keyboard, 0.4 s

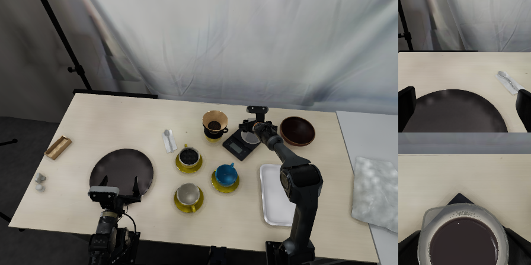R 270 901 648, 5 75 66, 100 -1 -7, 75. L -270 828 345, -1 14 99, 100 6 1, 100. Camera 1023, 1 83 56, 100 -2 0

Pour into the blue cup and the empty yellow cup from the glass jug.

R> a19 r31 s78 k1 q7 l2 x11
